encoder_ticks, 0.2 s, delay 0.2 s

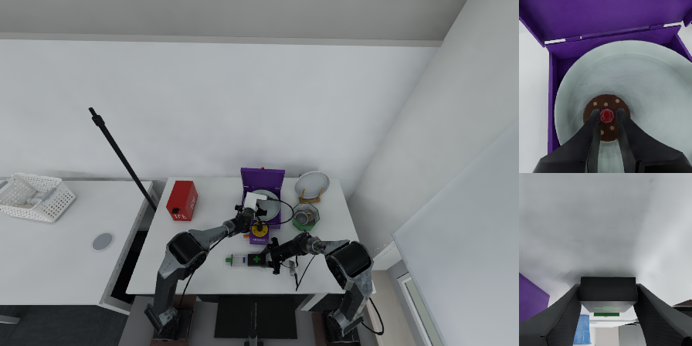R joints 28 104 -39 78 36 48, 220 -38 21, 0 64 -77, -100 -1 -1, 46. L joints -42 117 -75 72 22 -94, 448 12 82, 74 -15 -66, -19 -98 1, 14. Camera -96 -5 934, 66 -1 -75, 1 -100 2
2372,3230,1604,2936,2458,2593,46,1564,3374,1195,2865,2303,980,14

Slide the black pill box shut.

2372,3230,1604,2936,2458,2593,42,1551,3246,1308,2658,2340,1141,15
